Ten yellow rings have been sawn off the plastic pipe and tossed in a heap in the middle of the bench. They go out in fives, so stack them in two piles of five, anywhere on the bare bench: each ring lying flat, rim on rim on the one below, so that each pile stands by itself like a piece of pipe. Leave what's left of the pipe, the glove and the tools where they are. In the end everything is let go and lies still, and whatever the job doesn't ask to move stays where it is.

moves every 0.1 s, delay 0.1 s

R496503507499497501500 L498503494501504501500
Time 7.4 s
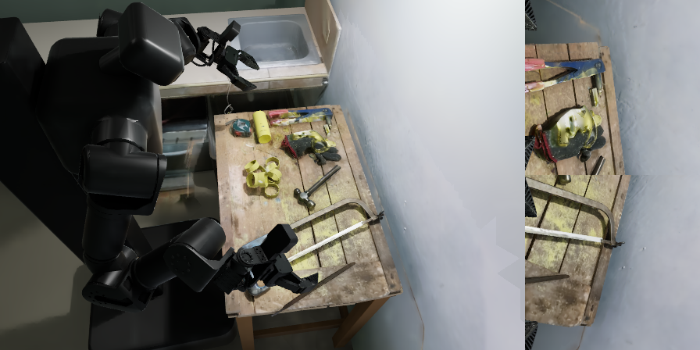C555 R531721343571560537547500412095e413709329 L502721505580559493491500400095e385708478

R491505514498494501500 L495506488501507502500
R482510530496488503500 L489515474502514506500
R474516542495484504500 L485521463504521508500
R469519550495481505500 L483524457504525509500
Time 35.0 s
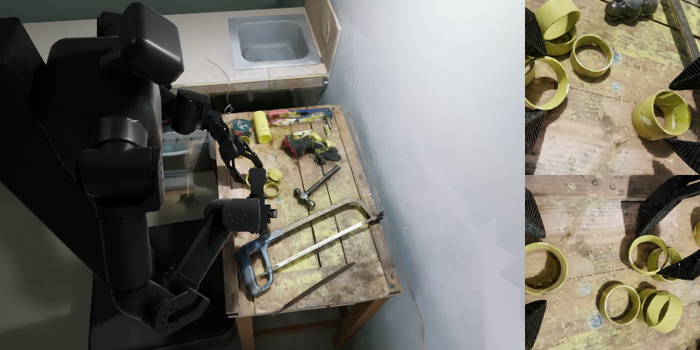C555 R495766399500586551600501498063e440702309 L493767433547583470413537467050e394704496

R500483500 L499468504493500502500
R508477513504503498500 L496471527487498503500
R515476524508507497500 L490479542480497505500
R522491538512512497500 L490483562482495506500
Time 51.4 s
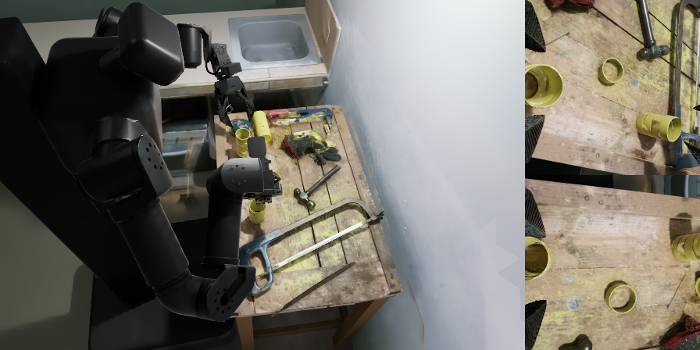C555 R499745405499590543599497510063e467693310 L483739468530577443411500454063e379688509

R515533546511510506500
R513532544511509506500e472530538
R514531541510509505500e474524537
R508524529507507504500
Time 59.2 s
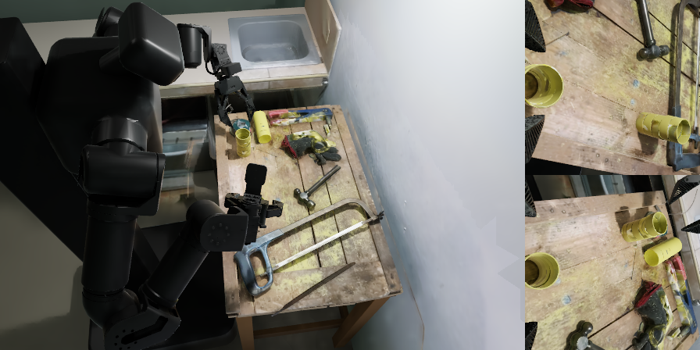C555 R495731393508571570598506483095e428696300 L483739468530577443411500454063e379688509

hold
hold
hold
hold
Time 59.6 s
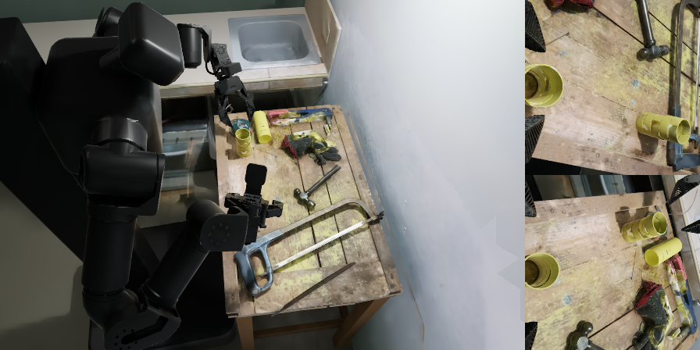C555 R495731393508571570598506483095e428696300 L483739468530577443411500454063e379688509

hold
hold
hold
hold
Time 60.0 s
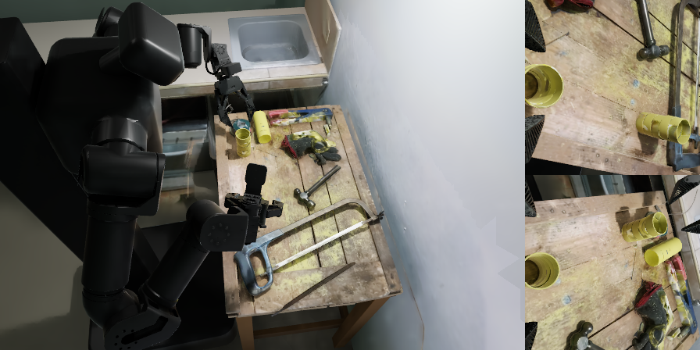C555 R495731393508571570598506483095e428696300 L483739468530577443411500454063e379688509

done
